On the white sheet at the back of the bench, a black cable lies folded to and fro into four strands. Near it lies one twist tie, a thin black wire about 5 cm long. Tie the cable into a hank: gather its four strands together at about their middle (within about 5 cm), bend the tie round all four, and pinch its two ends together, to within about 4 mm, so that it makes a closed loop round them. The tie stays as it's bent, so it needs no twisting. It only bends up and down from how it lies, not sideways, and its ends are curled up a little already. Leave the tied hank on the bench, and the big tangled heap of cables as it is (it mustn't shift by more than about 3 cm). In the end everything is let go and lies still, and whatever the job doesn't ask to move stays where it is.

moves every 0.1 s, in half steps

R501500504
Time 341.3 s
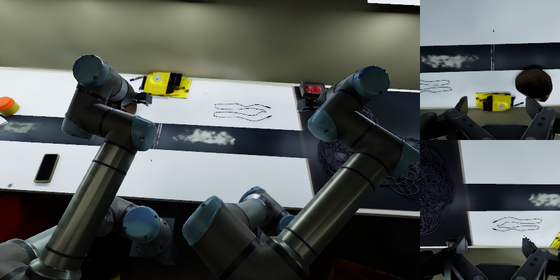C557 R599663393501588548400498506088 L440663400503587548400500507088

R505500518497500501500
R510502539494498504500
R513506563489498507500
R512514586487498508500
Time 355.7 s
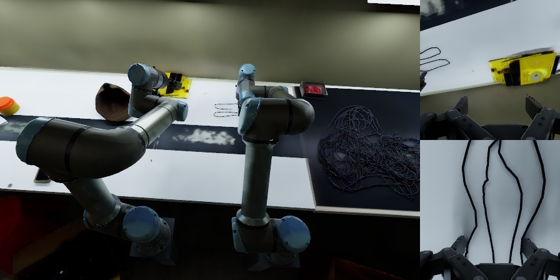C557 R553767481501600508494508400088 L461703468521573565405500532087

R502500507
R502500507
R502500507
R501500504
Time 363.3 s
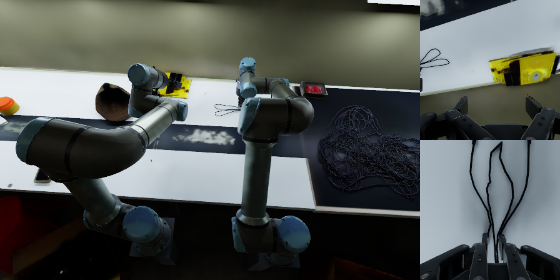C557 R553764481500600500494500400020 L461703468521573565405500532087

R499506502
R500506500
R500506500
R500504500
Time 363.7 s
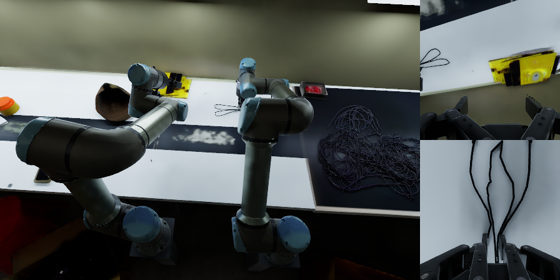C557 R553764481500600500494500400020 L461703468521573565405500532087

hold
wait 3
R500504500500500500493
R500504500500500500493
R500504500500500500493
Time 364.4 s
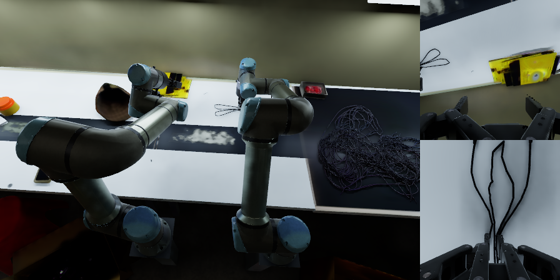C557 R553764481500600500494500400013 L461703468521573565405500532087

R499504497
R499504497
R499504497
R499504497
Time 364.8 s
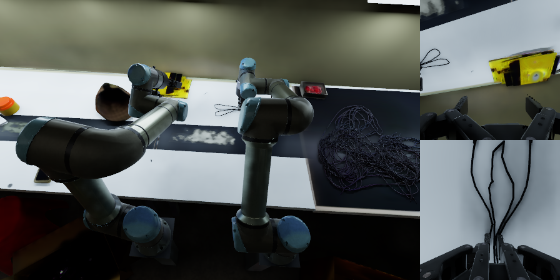C557 R553764481500600500494500400013 L461703468521573565405500532087

R499504497
R499504497
R499504497
R499504497500500500493
R499504497500500500493
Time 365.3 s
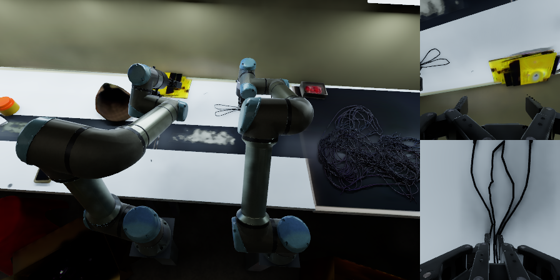C557 R553764481500600500494500400010 L461703468521573565405500532087

R499504497500500500493
R499500496
hold
hold
